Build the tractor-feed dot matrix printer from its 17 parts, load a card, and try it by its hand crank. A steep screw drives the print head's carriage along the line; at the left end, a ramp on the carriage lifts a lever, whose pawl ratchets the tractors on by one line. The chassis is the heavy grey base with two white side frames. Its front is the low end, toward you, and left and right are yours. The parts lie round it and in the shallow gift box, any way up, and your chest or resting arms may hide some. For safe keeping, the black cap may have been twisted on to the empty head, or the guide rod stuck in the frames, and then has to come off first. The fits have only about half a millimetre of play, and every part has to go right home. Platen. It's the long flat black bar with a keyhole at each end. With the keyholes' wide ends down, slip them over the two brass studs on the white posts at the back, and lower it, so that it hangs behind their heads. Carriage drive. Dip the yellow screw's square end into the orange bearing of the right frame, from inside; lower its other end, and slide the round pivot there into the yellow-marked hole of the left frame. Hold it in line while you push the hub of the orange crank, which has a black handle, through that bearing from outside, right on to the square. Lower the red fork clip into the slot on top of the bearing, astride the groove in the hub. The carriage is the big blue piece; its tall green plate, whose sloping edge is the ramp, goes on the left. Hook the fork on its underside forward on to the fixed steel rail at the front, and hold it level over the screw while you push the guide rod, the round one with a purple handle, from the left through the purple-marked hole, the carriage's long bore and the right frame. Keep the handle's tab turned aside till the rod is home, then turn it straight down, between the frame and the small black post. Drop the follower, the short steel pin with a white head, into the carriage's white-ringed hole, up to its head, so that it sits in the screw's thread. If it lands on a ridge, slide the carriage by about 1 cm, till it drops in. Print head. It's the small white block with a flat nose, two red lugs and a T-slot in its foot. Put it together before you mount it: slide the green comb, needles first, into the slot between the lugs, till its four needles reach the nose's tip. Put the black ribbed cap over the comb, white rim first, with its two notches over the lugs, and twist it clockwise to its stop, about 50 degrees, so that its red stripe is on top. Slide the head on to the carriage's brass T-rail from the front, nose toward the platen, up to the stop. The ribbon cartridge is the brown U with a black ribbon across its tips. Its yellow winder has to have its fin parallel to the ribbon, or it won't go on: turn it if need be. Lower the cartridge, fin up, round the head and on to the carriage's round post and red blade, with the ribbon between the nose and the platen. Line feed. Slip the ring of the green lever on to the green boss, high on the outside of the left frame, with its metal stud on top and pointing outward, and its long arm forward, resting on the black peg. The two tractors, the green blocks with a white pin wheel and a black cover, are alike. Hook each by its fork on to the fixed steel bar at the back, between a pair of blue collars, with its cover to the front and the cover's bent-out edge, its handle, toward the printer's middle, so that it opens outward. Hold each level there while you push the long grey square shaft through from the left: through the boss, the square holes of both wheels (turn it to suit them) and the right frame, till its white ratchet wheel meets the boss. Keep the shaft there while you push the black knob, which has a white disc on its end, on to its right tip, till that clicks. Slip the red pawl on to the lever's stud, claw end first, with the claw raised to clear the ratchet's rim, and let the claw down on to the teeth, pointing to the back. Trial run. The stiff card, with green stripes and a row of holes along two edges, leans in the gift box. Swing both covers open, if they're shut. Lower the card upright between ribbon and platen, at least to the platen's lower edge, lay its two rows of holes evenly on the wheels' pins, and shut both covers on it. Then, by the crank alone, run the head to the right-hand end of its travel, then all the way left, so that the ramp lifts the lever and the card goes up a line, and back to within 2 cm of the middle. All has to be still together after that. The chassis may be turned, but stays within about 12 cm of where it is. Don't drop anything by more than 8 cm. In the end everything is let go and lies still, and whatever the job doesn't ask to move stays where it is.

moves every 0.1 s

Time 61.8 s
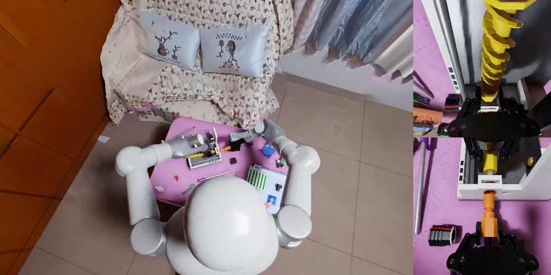C568 R526804355432571481473500596024e587708307 L501804349536593509474501597024e425697304

L504501501502500494490
L504501500501500494490
L504501501501500494490
L503502501501500494490
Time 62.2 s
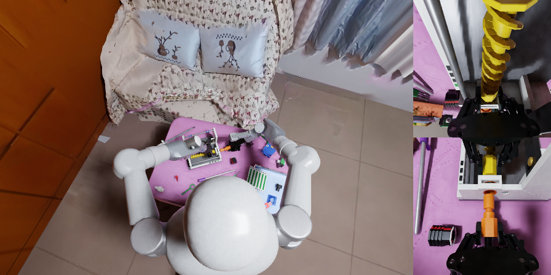C568 R526804355432571481473500596024e587708307 L503804349544589511475501597024e423699302

L503501501501499494490
L501500501501499497490
hold
hold
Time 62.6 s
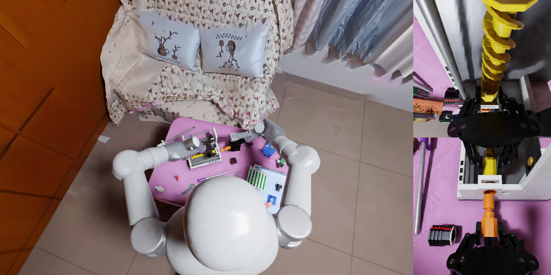C568 R526804355432571481473500596024e587708307 L503804349547587512474501597024e421700301

hold
L497500499
L494500499
L495500500
L495500499
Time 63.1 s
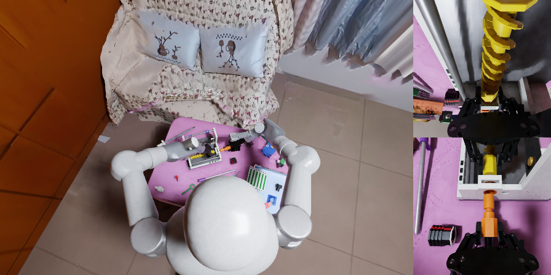C568 R526804355432571481473500596024e587708307 L502805349547587512474501596024e420700301

L494499498
L494499498
L496500499
hold
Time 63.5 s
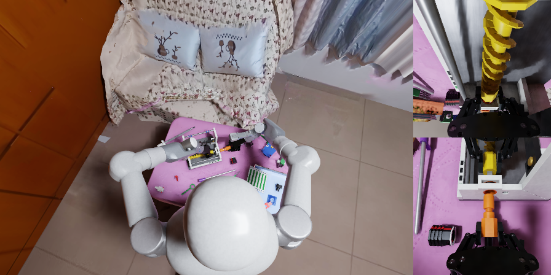C568 R526804355432571481473500596024e587708307 L500804349548587512474501596024e419700301

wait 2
R500499501501501499490
R499499502502502498490
R497499500
R495499498
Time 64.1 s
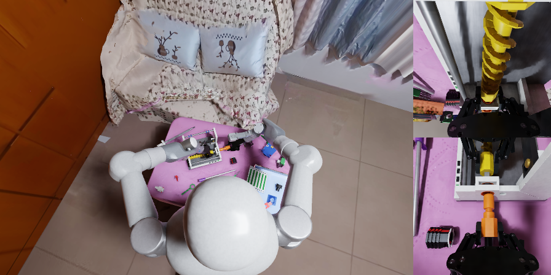C568 R525804356433572484475498597024e588706308 L500804348547587512474501597024e419700301

R495500497
R495500497
R493500498
R495500499
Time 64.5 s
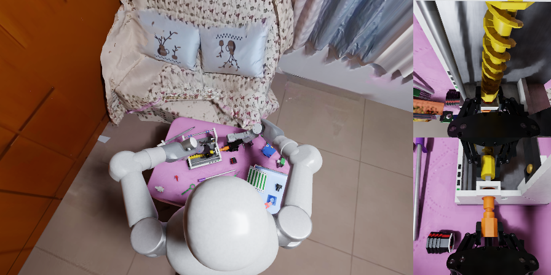C568 R523804355433572484475499597024e588706308 L500804348547587512474501597024e419700301

R495500499
R494500499
R493500498
R493500498
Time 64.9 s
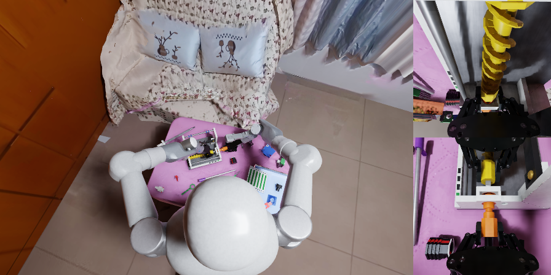C568 R521804354433572484475499597024e588705308 L500804348547587512474501597024e419700301

R493500498
R493500498
R492500498
R493500498
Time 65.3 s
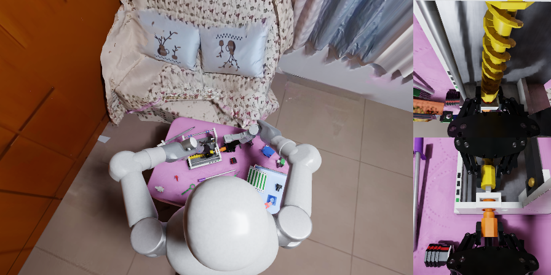C568 R518804353433572484475499597024e587705308 L500804348547587512474501597024e419700301

R493500498
R493500499
R493500498
R492500498
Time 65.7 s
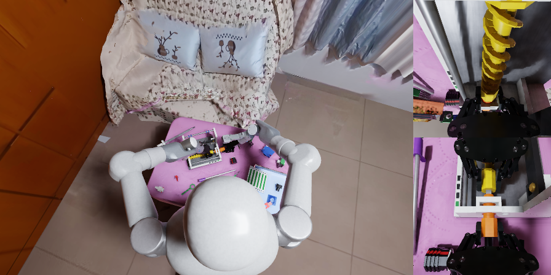C568 R516804353433572484475499597024e587705308 L500804349547587512474501596024e419700301

R500500500
R500500500
hold
hold
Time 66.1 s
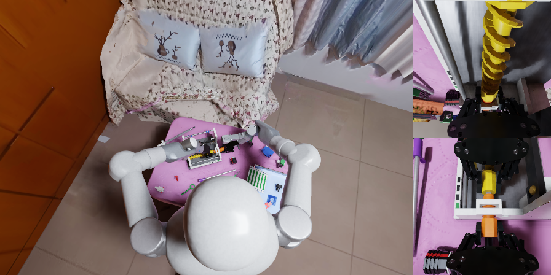C568 R516804353433572484475498597024e586705309 L500804349547587512474501596024e419700301

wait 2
R498500499
R497500499499500500490
R497500499
R496500499
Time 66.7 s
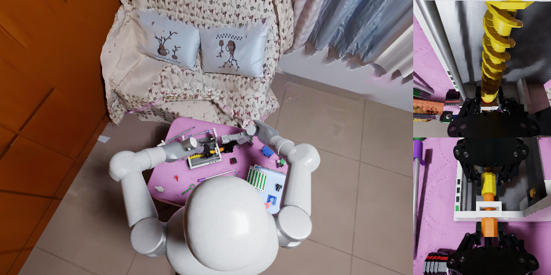C568 R515804352433572483475499597024e586705309 L500804349547587512474501596024e419700301

R497500499
R498500499
R498500499
R498500500
R498500500
R498500499
R498500499
R498500499
R498500499
hold
R498500500500500500514
R498500500500500500513
R498500499500500500511
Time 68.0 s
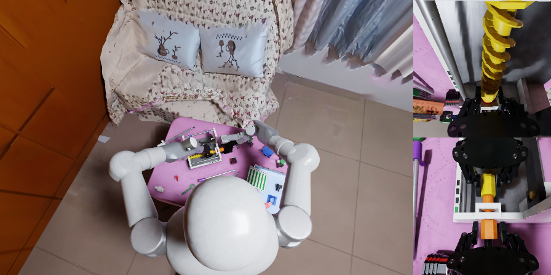C568 R514804352433572483475499597034e586705309 L500804349547587512474501596024e419700301

hold
hold
hold
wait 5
R505500501 L500500500500500500514
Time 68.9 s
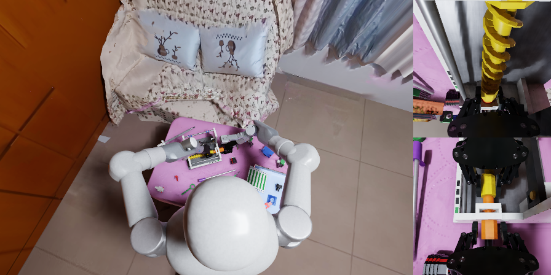C568 R514804352433572483475499597035e586705309 L500804349547587512474501597024e419700301

R509500502 L500500500500500500513
R514500505 L500500500500500500511
R515500505
R514501504
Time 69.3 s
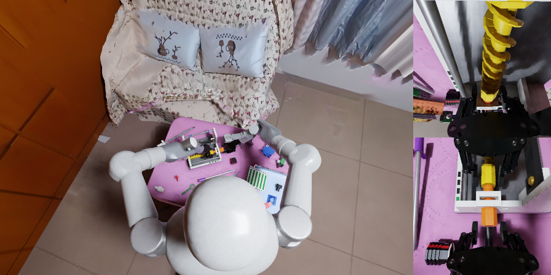C568 R520804354433573483475499597035e587705308 L500804348547587512474501597035e419700301

R511500503
R506500502
R504500502
R505500501
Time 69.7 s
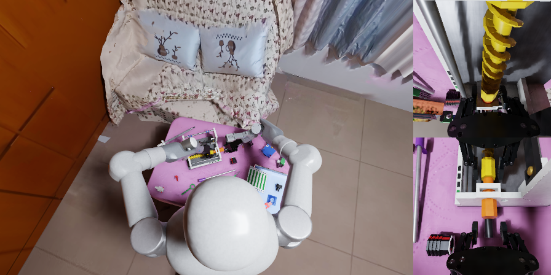C568 R523804354433573483475499597035e588706308 L500804348547587512474501597035e419700301

R506500502
R507500503
R506500502
R504500501
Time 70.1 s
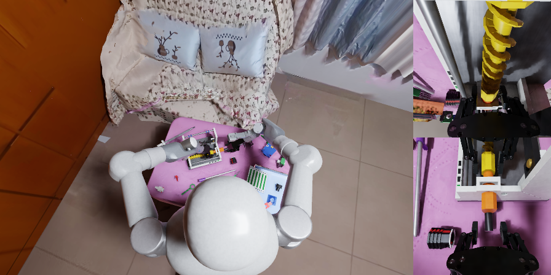C568 R525804355433573483475499597035e588706308 L500804348547587512474501597035e419700301

hold
hold
hold
R507493492499501503492 L500493500
R515487484499501505492 L500486500
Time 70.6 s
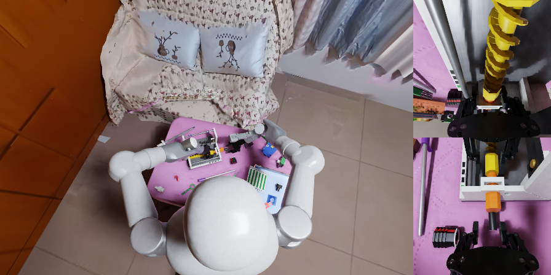C568 R527802353431571483475500597031e592705306 L500803348547587512474501597035e418699300

R522484480499501506494 L499478502500499499500
R523485476499501506500 L499476502
R523486474499502506500 L498475502499498498500
R514492484499501504500 L499484503
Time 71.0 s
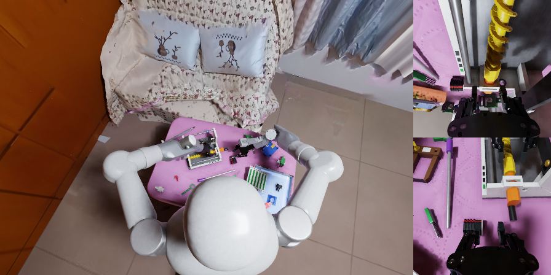C568 R535797344426565483477499597028e605700300 L500795348549586511472503596035e415695299

R514494483499500504500 L497489502499496497534
R516493476500500505500 L497490499496494495534
R523494471500501505500 L495489499495493494523
R514496481499501503500e520499482 L497493500497496496506
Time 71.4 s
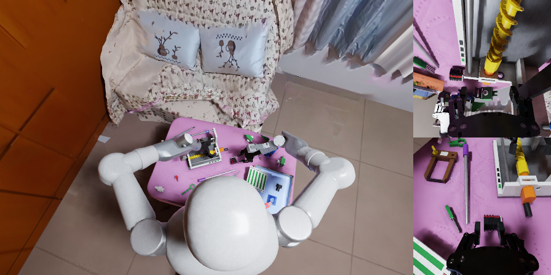C568 R541794335422560483477498597028e612698294 L500791347553584511466509594068e412694298

R514497481499501502500e518500482 L497495499497495496500
R516496475500500503500 L497493498495493494500
R523496470500500504500 L495493498494492493500
R515498480 L496496499496495495500
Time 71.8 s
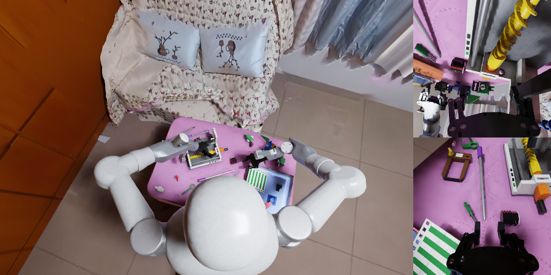C568 R548793325419556483477497597028e620697286 L498788347559580510459519589068e408695295

R515500480 L497496499496495495500
R518499475500500502500 L497494499495493493500
R524499471 L495493499495491493500
R515501481500500501500 L496496498496494496500
